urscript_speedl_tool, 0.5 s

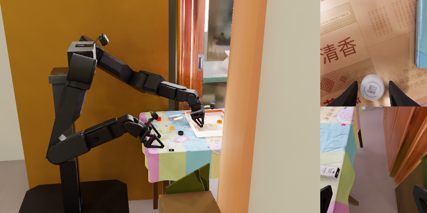R -1 689 1440, 82 56 12, 14 0 -99, 99. L 231 768 1820, 34 94 -7, -21 0 -98, 39. Camera 791, 0 34 94, 100 0 0

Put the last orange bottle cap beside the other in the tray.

speedl(in_tool([0.000, 0.000, 0.000, 0.00, 0.00, 0.00]), a=5) # right
rq_move(1) # right
speedl(in_tool([0.048, 0.001, -0.010, -0.01, 0.28, 0.01]), a=5) # left
rq_move(151) # left
